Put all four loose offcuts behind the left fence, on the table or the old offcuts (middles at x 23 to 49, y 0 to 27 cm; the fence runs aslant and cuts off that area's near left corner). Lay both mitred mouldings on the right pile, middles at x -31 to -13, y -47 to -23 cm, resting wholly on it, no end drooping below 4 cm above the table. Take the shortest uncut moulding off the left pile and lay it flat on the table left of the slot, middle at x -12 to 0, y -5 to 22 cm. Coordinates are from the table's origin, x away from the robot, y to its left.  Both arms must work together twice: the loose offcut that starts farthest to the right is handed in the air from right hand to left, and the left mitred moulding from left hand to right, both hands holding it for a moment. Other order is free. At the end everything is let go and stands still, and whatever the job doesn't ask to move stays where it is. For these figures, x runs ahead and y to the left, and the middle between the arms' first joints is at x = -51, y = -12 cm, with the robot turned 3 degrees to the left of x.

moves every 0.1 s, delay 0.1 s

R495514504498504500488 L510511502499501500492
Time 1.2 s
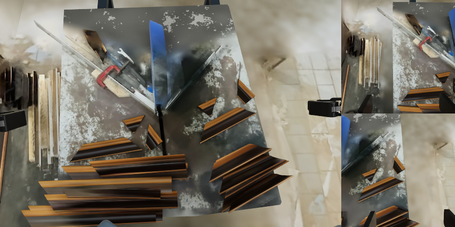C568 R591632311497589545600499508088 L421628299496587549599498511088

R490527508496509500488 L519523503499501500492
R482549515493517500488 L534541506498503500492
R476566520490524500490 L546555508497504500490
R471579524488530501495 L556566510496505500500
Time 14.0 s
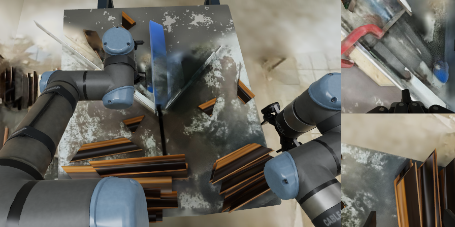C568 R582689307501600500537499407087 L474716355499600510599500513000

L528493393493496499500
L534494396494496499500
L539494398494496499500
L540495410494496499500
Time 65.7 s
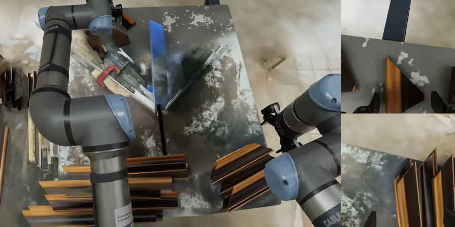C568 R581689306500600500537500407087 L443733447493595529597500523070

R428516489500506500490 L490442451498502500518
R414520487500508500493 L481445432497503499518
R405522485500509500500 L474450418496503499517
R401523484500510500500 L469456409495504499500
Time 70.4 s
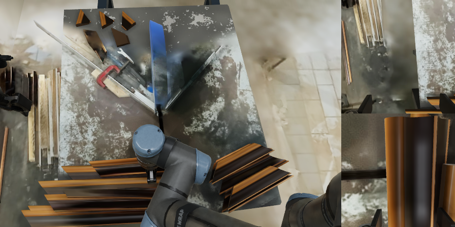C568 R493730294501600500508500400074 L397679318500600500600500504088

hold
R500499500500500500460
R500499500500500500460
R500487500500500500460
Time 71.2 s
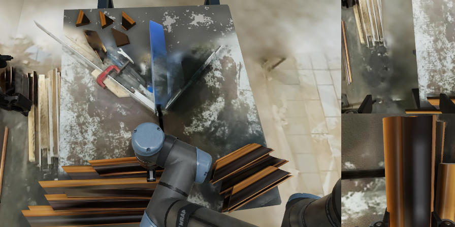C568 R493724294501600500507499400052 L397679318500600500600500504088

R500469500
R500481500
R500490500
R500494500
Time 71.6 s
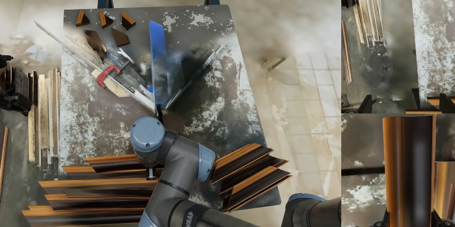C568 R493717294501600500507499400052 L397679318500600500600500504088

R500497500
R500498500
hold
hold
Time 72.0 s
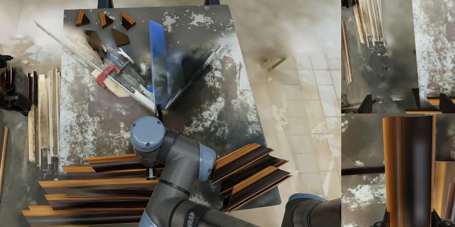C568 R493716294501600500507500400052 L397679318500600500600500504088

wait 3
R489501512
R478502524
R463503541
R452504553
R444507562
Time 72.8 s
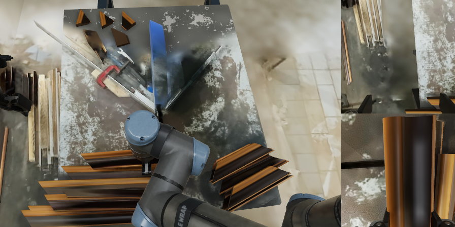C568 R487716300500600500507500400052 L397679318500600500600500504088

R440510567
R447525561
R454539553
R469545537
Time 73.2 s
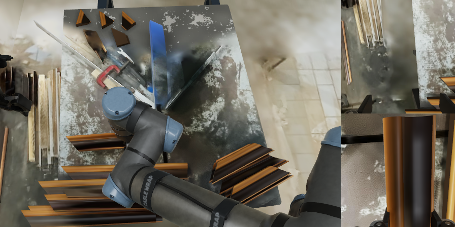C568 R475718313500600500507500400052 L397679318500600500600500504088

R480547524
R489539513
R495530507
R498520504
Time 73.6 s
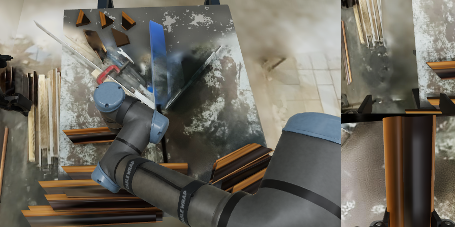C568 R469728320500600500507500400052 L397679318500600500600500504088

R499512502
R500507501500500500520
R501504501500500500520
R501502500500500500520
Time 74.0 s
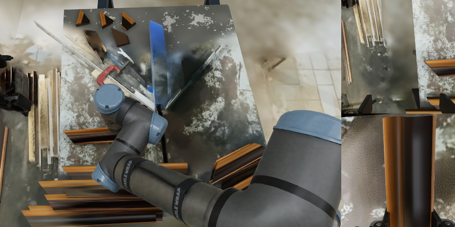C568 R468732321500600500507500400052 L397679318500600500600500504088

R501501500500500500520
R501500500500500500520
R501500500500500500506
hold
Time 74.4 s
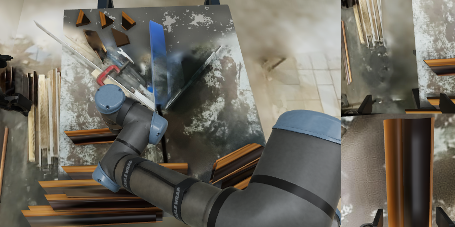C568 R468732321500600500507500400071 L397679318500600500600500504088

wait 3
R501485500
R502470499
R514451498500500500516
R525436497500500500516
R544432494500500500516
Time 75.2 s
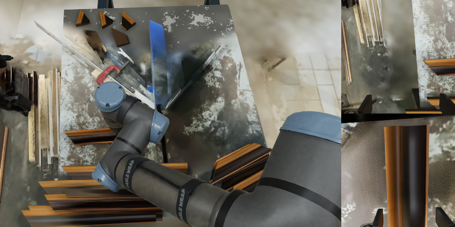C568 R470727321501600500507500400071 L398679318500600500600500504088

R559432492500500500516
R571435489500500500508
R577438488
R581440488
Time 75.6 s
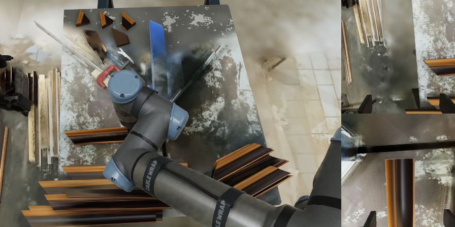C568 R484709319501600500507500400087 L398679318500600500600500504088

R582441487
R576446488
R570451489
R551465492
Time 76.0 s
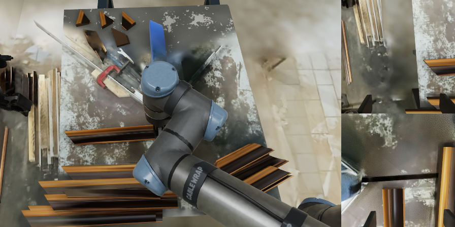C568 R503695316500600500507500400087 L398679318500600500600500504088

R534477495
R519487497
R509493498
R504497499
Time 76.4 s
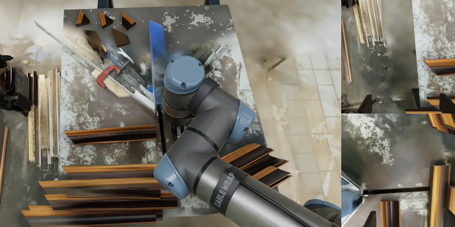C568 R511690315500600500507500400087 L398679318500600500600500504088

hold
R497501500
R496502500
R496502500
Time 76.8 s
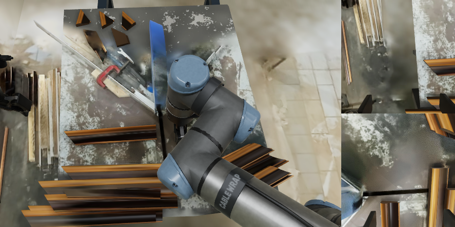C568 R513689314500600500507500400087 L398679318500600500600500504088

R496502500
R497502501
R498501501
hold
hold
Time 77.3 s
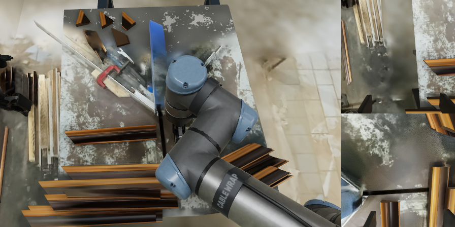C568 R512689315500600500507500400087 L398679318500600500600500504088

hold
hold
hold
hold
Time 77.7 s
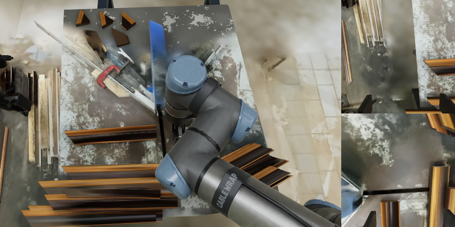C568 R512689315500600500507500400087 L398679318500600500600500504088

hold
hold
hold
hold
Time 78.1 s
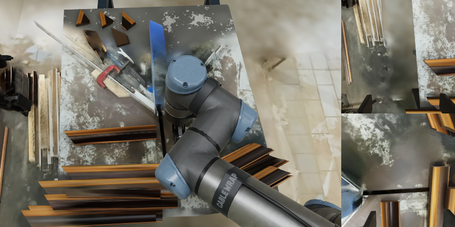C568 R512689315500600500507500400087 L398679318500600500600500504088

hold
hold
hold
hold
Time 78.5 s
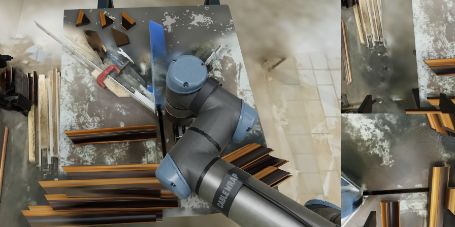C568 R512689315500600500507500400087 L398679318500600500600500504088

done
